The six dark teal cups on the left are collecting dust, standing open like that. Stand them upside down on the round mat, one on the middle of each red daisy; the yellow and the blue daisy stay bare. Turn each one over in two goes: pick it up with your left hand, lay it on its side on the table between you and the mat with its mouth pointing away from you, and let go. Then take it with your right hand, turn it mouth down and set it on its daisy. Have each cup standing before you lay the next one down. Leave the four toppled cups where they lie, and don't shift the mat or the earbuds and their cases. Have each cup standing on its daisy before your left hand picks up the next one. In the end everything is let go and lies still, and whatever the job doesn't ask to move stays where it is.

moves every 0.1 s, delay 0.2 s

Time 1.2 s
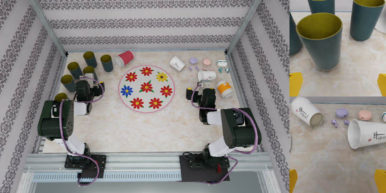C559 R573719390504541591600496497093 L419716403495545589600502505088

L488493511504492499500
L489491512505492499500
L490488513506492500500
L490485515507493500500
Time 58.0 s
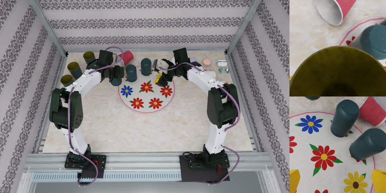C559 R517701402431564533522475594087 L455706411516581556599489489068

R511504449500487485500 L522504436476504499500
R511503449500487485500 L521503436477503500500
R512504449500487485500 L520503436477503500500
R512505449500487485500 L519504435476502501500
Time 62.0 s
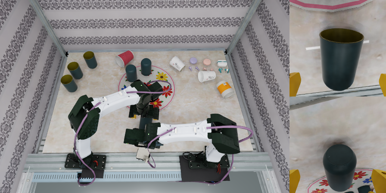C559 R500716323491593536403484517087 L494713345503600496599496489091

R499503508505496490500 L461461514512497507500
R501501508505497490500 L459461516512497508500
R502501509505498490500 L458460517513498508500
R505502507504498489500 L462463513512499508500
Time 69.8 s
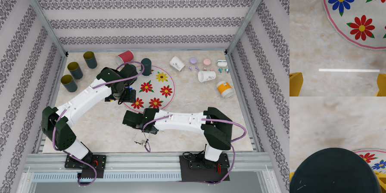C559 R503713340497592540407483532067 L466692361495597525600505500086

R495492522492520523500 L464499522515497498500
R492493526490519524500 L462499523517496499500
R490493528489519524500 L463497524518496499500
R488491532489518525500 L462498525519496500500
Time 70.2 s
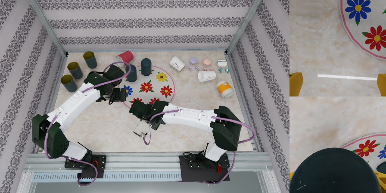C559 R505711345488593535420470551067 L454696365495595532600503507086

R484488534490517526500 L461497527520495501500
R480486538491516527500 L461497528520495502500
R477487540491516528500 L461496528521494503500
R477491542491515528500 L460496529522494504500
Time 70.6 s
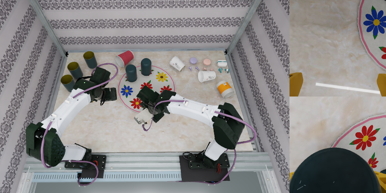C559 R507710354478593529438464570067 L441700369493591540599501514086

R477496543490515527500 L459495529522493505500
R477499543490515527500 L459494530523493506500
R477498544491515528500 L458493531523492507500
R477497544492514528500 L458492531524492507500
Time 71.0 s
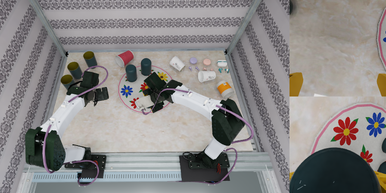C559 R506708366463589526460460583067 L429705374487586549597501523086

R477495546492514529500 L457491532524491508500
R477495546493514529500 L457491532524491509500
R478495546493514530500 L456492533524490509500
R479496545493514530500 L456495532522490510500
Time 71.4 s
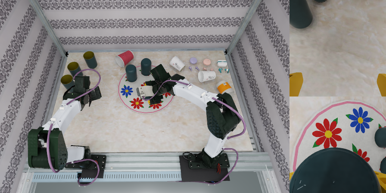C559 R504709377450583524483463591067 L416709379479578558595501532086

R480495545493514530500 L455495531522490510500
R481495544493514530500 L459492529522490511500
R482494543493514531500 L461488527523490511500
R483495541494513531500 L467485524522490511500
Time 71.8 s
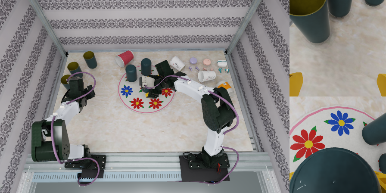C559 R502712387438574526507471596067 L404715385469569565591502542086

R485497539493513530500 L470483521522490511500
R487501535493511528500 L475481518521490511500
R489505530493510526500 L478481515520490511500
R491509525494508523500 L480480512518491510500
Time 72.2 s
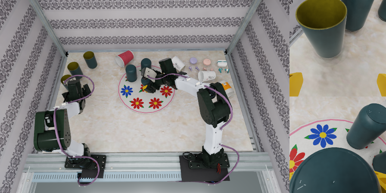C559 R500713398427561532528484595067 L396718389460559570587502549086

R492512520495506521500 L482479510517491509500
R494519513498503516500 L484480509515493508500
R495524507500501511500 L485482508513494507500
R496523503501499508500 L486484507511495506500
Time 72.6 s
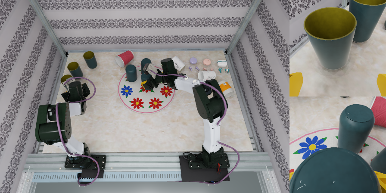C559 R498716405421550535539497592067 L393718392452550572584501554086

R497519502502499507500 L487486506509496505500
R497512502503499506500 L489486505508496505500
R498508502503499505500 L491485503507497505500
R498506501503498505500 L492484503507497504500
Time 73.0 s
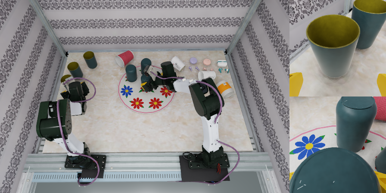C559 R497722405420548535541501591067 L391718394450545574583500556086

R498507501503498505500 L492484502506497504500
R498507500503498504500 L492485502506497504500
R499508500502499504500 L492485502506497504500
R500507500502499503521 L493486502506497503500
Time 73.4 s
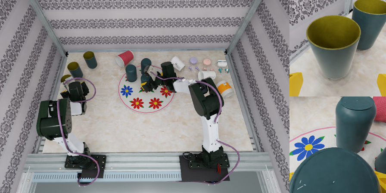C559 R497722406419546536541501591067 L391718394449544574583501556086

R499501502503499503521 L495489501504498502500
R499494502502499502514 L498493501503499501500
R500489502 L499496500
R503477500 L500497500
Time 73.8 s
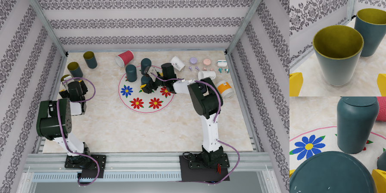C559 R497723406418545535540501592086 L389715395446540574581500558086

R506467499
R507460498
R506453498503500501500
R504455499504500502500
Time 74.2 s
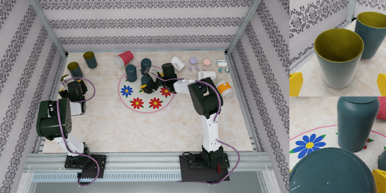C559 R498723405418545534540503592087 L389714395446539575581500559086

R503461499504500501500
R504466499503500501500
R505468499
R505465499503500501500
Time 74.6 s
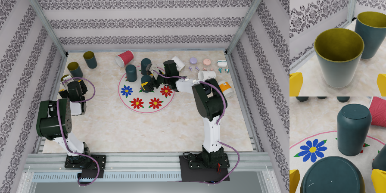C559 R499717405417545535540503592087 L389714395446539575581500559086

R504464499504500501500
R504464498504499501500
R504464498504499501500
R503467499504499501500
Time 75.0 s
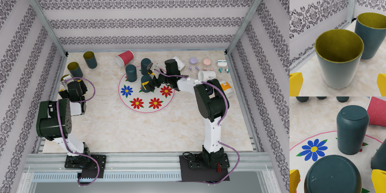C559 R501714404418545534540504591087 L389714395446539575581500559086

R502469500505500501500
R500471501505499501500
R500472501505499501500
R500472501505499501500
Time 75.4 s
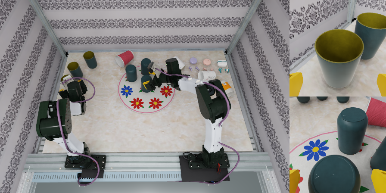C559 R501713404418545534540505591087 L389714395446539575581500559086

R499471501506499501500
R499473502506500501500
R499480502505500501500
R500493501
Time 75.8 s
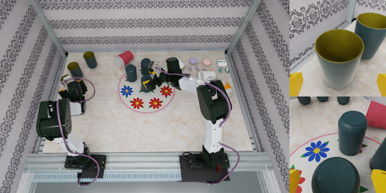C559 R501708404417544535540503592087 L389714395446539575581500559086

R500503500
R500507500
R500506500
R500506500
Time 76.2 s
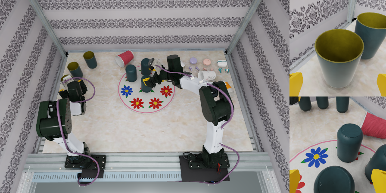C559 R501704404417542536540500592087 L389714395446539575581500559086

R500505500
R500506500
R500505501
R500505500
R500505500
R500505500
R500505501 L495503507
R500505501 L490506515
R500505500 L483511525
R500505500 L479513536
R500505500 L481510538502502502500
R500504500 L484504536504502502500
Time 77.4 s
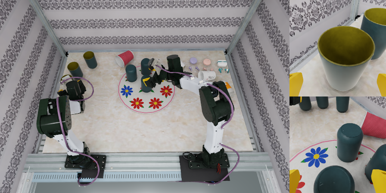C559 R501704404417542536540500592087 L385718397445542572580501560086

R500503500 L490500529504503502500
L493498524504502502500
L496497518504502502500
L497498514503502502500
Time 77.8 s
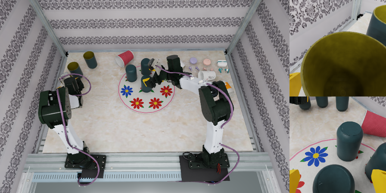C559 R501705404417543536540501592087 L380721404445542572580501560086

L498498512503501502494
L498497511503501501494
L498497511503501501488
L498497511503501501488
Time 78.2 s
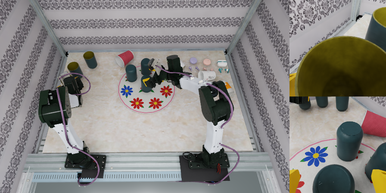C559 R501705404417543536540501592087 L380721405445542573580501560082

L499488509503501501488
L499480505502501501488
L499467502501500501488
L500454501501500501494
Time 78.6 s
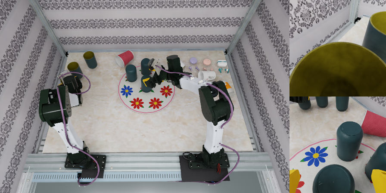C559 R501705404417543536540501592087 L379720407446540574581501559068

L500450500502500501494
L500456499502500501494
L500477497499500500504
L501492495497500499500
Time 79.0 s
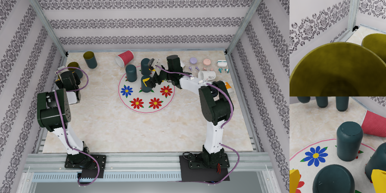C559 R501705404417543536540501592087 L379710409446538575581500559068

L501496496
L501492497
L500489498
L500489498
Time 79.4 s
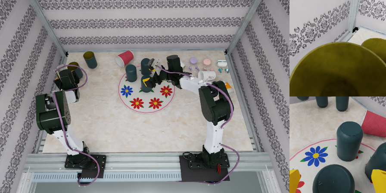C559 R501705404417543536540501592087 L379708408446540574581501559068

L500488499
L500489500
L500493501
L500498500
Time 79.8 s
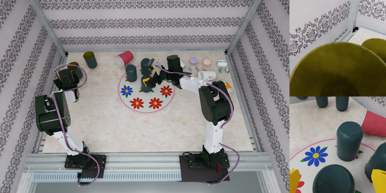C559 R501705404417543536540501592087 L379707408446540574581501559068

hold
hold
hold
hold
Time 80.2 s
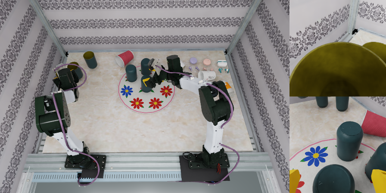C559 R501705404417543536540501592087 L379706408446539574581501559068

R503500496501499498500 L506500496498501499500
R506499492501498497500 L511499491496503497500
R510497486502497495500 L520497485493506495500
R513493481503496494500 L527499481491508493500
R517487476504495493500 L534507476487510491500
R520479475505494492500 L539516473484512489500
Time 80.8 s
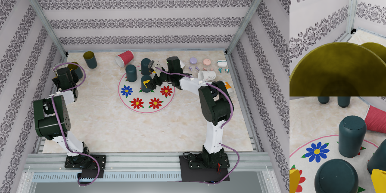C559 R502709402418546534539501592087 L381701406448541575582500557068

R521477473506494491500 L545523471481514488500
R522481471506493490500 L548527468480515487500
R522487467505493489500 L549528467479515487500
R522490467504493488500 L550528466478514487500
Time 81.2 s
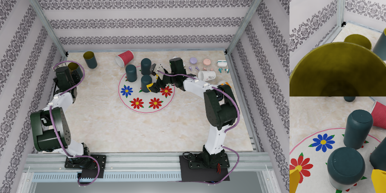C559 R507706395420550532534495594087 L390697400459550576588499548068

R522491467504493488500 L550528466478514487500
R522491468505492488500 L549526467478513488500
R522492467505492488500 L548520468479513489500
R521493467504492487500 L547515470480512490500
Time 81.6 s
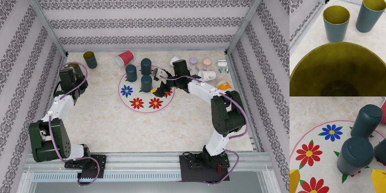C559 R512704387423557529527488596087 L403701392476566571594497535068

R520494467504492487500 L547513470481512490500
R519494467504492487500 L546514468481511491500
R517495466504491487500 L545516466480510491500
R516496466504491487500 L544516466479510492500
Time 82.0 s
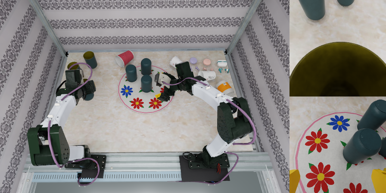C559 R517703380428564527519481596087 L416703385490578562597494523068

R515496466504491486500 L543515466479509493500
R513497465504490486500 L543515466479509494500
R512496464504490486500 L543518464478508495500
R513497465504490487500 L541520463477508496500
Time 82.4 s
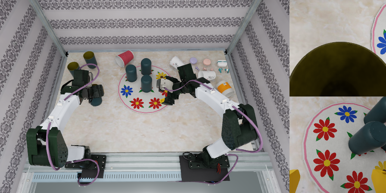C559 R522703373434570525510474596087 L429704377502586551599490513068

R513497465504490487500 L540523463475507497500
R513497466504490486500 L538525463475507498500
R512497466505490486500 L538525462474506499500
R512497466505490486500 L537523461475506500500
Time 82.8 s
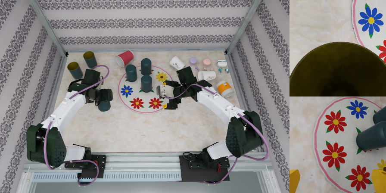C559 R524702366440576524498469595087 L442706370510592537599487504068

R513497466505490486500 L537522461475505502500
R514496467504490486500 L536522460475505503500
R514497467504490486500 L535523460474504504500
R515497467504490486500 L533524459474504505500
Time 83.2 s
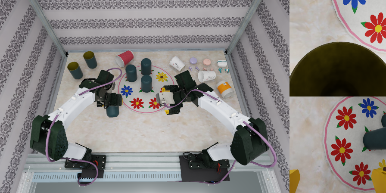C559 R526701359447581524486464592087 L455709363514597520599486496068

R515498466505489486500 L531524459474503507500
R515497467505489485500 L531524457474503508500
R514498466505488485500 L530523458474503510500
R514498467505488485500 L529524458475503511500
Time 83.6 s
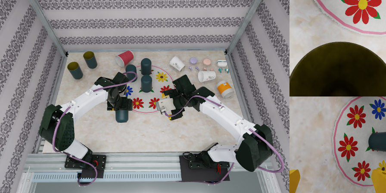C559 R527700352454585524473461588087 L468713356514599504599487491068

R515498467505488486500 L527525458475502512500
R515499468505488486500 L525526457475501513500
R514499468506487486500 L523528458476501514500
R512501469506487486500 L521529459477500515500
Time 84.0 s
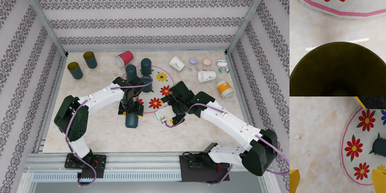C559 R528699345460589524458459581087 L481718349510599488598489487068

R510502469506486485500 L515531462479500515500
R509503471506486485500 L510532464481500515500
R506504473506486486500 L500535470484499513500
R505505474506486486500 L493536474487498512500
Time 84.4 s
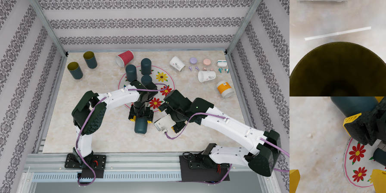C559 R526699337466591524442459571087 L493725343504597476599492485068

R501508476506486486500 L488533479489498510500
R498511477506486485500 L488531481491499509500
R494515480506486484500 L486527479491499510500
R490515483507487484500 L486523479491499510500
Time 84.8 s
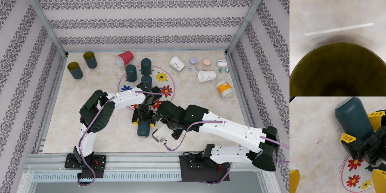C559 R522700329470592525428461557087 L495731341501596472599494485068

R486514487508487485500 L485522479490499510525
R480511490509487487500 L485521479491500510525
R474508495511487489500 L484510479492500510516
R470507498512486491500 L483499479494499510500
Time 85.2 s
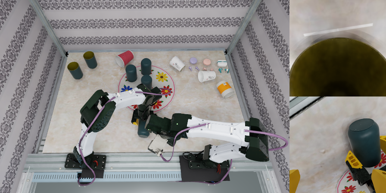C559 R517708322482595524414473543087 L495732341502596472599494486083

R471506501512487492500 L485482483500498509500
R474505503512488492500 L485467486507498508500
R479501504511490494500 L485463489509498508500
R483499505510491494500 L481457496512498507500
